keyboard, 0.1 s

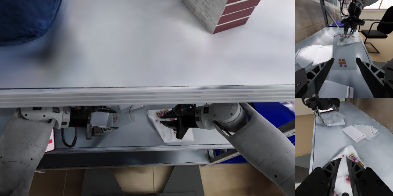R 75 639 241, -69 70 20, 28 0 96, 20. L -106 626 236, 88 45 13, 15 -1 -99, 67. Camera 668, 2 88 47, 100 -3 0

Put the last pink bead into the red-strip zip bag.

R> a3 f2 w1 L> x13
